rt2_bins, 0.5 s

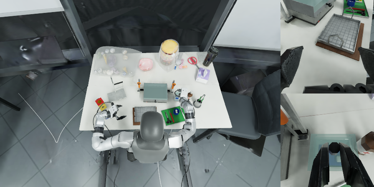R 413 -253 90, 79 -7 -61, -8 -100 1, 15. L 234 201 115, 41 -81 -42, -89 -46 0, 84. Camera -173 44 1160, 47 3 -88, 5 -100 -1

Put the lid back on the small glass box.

0 128 129 114 128 127 127 255 128 128 128 128 128 128 1
